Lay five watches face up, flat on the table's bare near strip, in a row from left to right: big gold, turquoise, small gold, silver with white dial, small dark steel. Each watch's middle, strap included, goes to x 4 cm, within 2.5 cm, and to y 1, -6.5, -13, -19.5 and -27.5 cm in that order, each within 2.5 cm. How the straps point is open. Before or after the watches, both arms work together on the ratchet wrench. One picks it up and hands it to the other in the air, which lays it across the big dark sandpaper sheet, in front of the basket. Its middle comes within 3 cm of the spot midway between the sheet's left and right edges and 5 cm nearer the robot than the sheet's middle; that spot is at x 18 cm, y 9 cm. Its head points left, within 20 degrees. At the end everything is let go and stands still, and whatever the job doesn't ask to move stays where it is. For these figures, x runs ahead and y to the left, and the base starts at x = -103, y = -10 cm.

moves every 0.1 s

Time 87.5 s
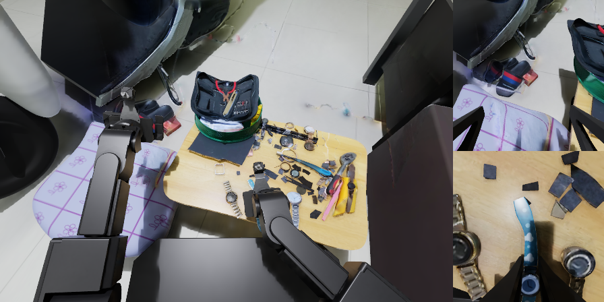C560 R520654296497593536599498512017e576607226 L434617347490554584599516502099e427605231

R493504498499500501521
R494504497
R496503498
R498502499
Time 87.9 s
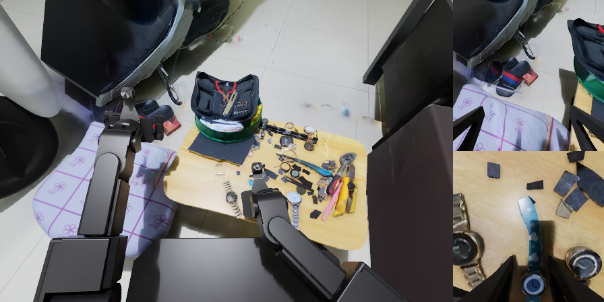C560 R519655296497593535599499512038e575607226 L434617347490554584599516502099e427605231

R499502499
hold
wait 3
R500489500
R500478501
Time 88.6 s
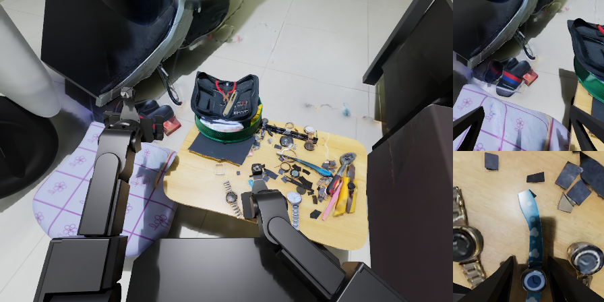C560 R519654294497595532599499511038e575607227 L434617347490554584599516502099e427605231

R502471518503501501488
R505472533504502502488
R507476538504502502494
R510481544505503502500
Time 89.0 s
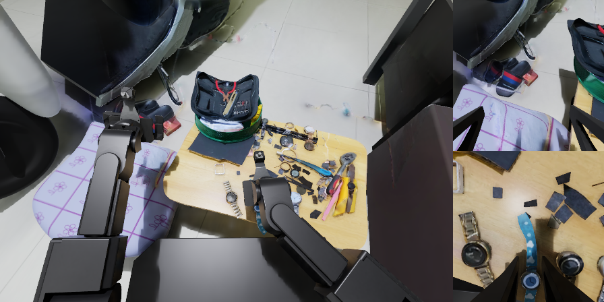C560 R520647302495594532600502510025e575607232 L434617347490554584599516502099e427605231

R511489543504504502500
R513493545503505501500
R512494546502505500500
R510494545502504501500
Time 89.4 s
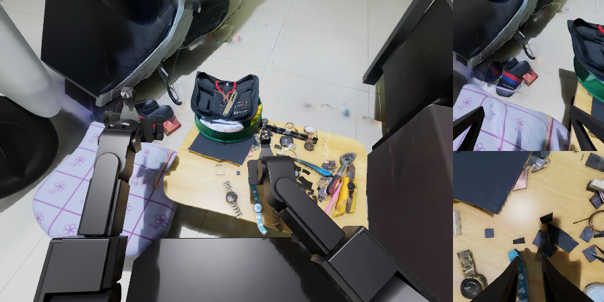C560 R523646316494594533600505505025e574605241 L434617347490554584599516502099e427605231

R510494545502504501500
R513494545502505501500
R511494545502505501500
R511493544502505501500
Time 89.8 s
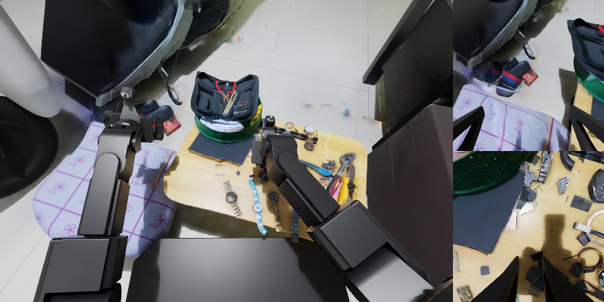C560 R526645330494594534600507499025e572603251 L434617347490554584599516502099e427605231

R510494544502504502500
R512494544502504501500
R513494543501505501500
R511493544501505501500
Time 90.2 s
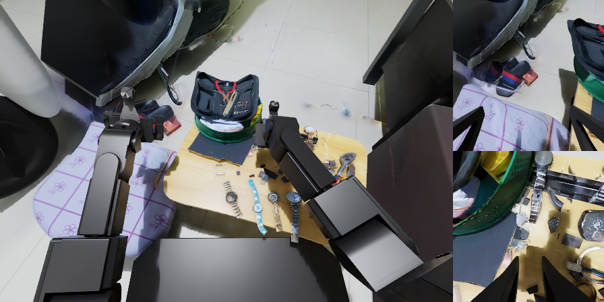C560 R529645344493593535599510494025e570600261 L434617347490554584599516502099e427605231

R511493544501505501500
R511493543501504501500
R512495542501504501500
R512497538501504501500
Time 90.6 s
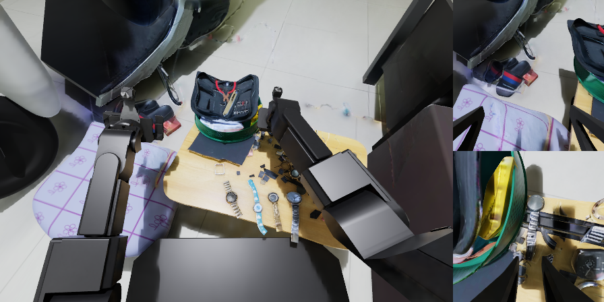C560 R532644359492593536599513489025e568594272 L434617347490554584599516502099e427605231

R510498532501504501500
R508497526501503501500
R505496518
R504499513
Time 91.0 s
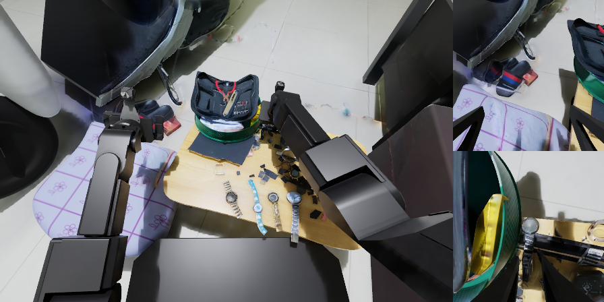C560 R534646366492593536598514487025e566591277 L434617347490554584599516502099e427605231

R502502510
R502503508500502500500
R502501509
R501498511
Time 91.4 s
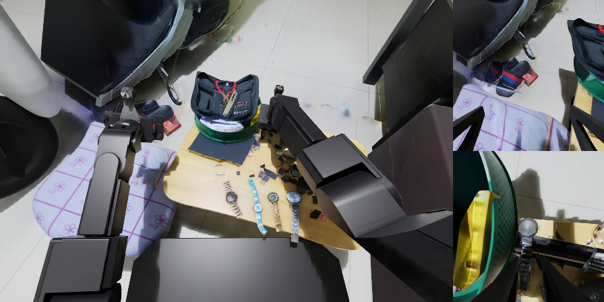C560 R535650366493593535598513485025e565590278 L434617347490554584599516502099e427605231

R502497512
R502498511
R502497510
R501494509
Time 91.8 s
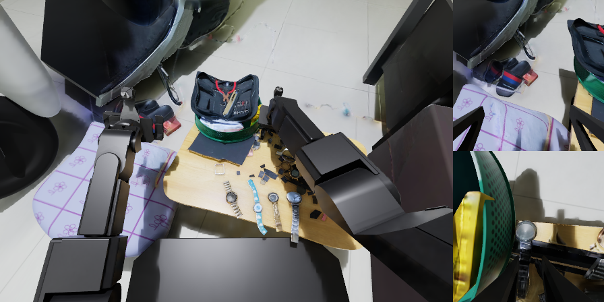C560 R535652366493593535598513485025e564589279 L434617347490554584599516502099e427605231

R501492509
R501490510
R500490510
R501490510
R501490510
